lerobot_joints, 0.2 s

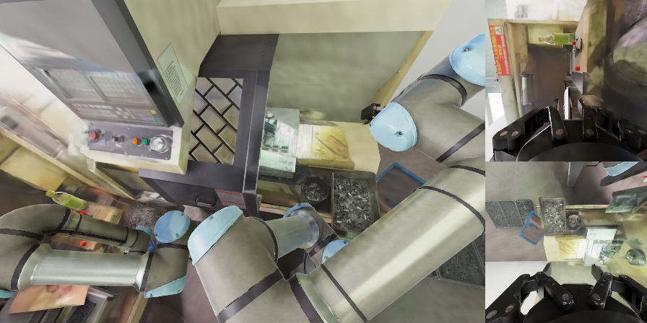R joints 44 -126 111 -96 -71 -40, 374 -350 538, 47 -1 -88, 3 100 0, 88. L joints 192 -30 140 -110 96 91, -203 743 34, -9 100 -2, 1 -1 -100, 46. Camera -116 -78 997, 53 21 -82, 22 -97 -11
{"right_j1.pos": 44.4, "right_j2.pos": -126.3, "right_j3.pos": 110.8, "right_j4.pos": -96.1, "right_j5.pos": -71.5, "right_j6.pos": -39.6, "right_grip.pos": 100, "left_j1.pos": 191.7, "left_j2.pos": -29.6, "left_j3.pos": 140.3, "left_j4.pos": -110.4, "left_j5.pos": 96.0, "left_j6.pos": 90.6, "left_grip.pos": 52}

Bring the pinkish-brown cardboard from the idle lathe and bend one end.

{"right_j1.pos": 44.4, "right_j2.pos": -126.3, "right_j3.pos": 110.8, "right_j4.pos": -96.1, "right_j5.pos": -71.5, "right_j6.pos": -39.6, "right_grip.pos": 100, "left_j1.pos": 191.4, "left_j2.pos": -30.8, "left_j3.pos": 138.4, "left_j4.pos": -107.1, "left_j5.pos": 95.8, "left_j6.pos": 90.6, "left_grip.pos": 35}
